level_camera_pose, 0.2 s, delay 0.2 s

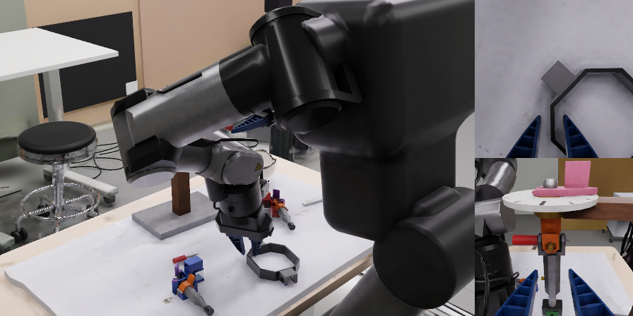R -18 499 1327, -67 15 -73, -74 -2 68, 33. L 25 745 1213, 12 93 34, 94 0 -33, 22. Camera 768, 0 40 92, 100 0 0
R496625582433515427426498568033 L506686553512593534594500467022

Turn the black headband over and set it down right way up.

L507688554513593534594500466019
